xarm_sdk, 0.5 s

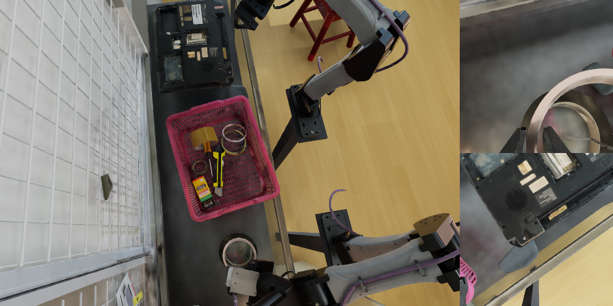R 193 -426 310, 39 -28 -88, -59 -81 -1, 90. L 321 241 143, 63 -27 -73, -34 -94 5, 9. Camera 324 130 928, -4 -27 -96, -99 16 0
right.set_servo_cartesian([192.8, -426.3, 309.8, -179.5, -28.6, -36.3])
right.set_gripper_position(849)
left.set_servo_cartesian([321.3, 240.6, 143.3, 175.9, -42.9, -17.2])
left.set_gripper_position(85)

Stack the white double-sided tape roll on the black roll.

right.set_servo_cartesian([192.9, -426.1, 309.7, -179.5, -28.6, -36.3])
right.set_gripper_position(850)
left.set_servo_cartesian([323.6, 239.4, 58.1, 175.4, -43.2, -16.3])
left.set_gripper_position(0)
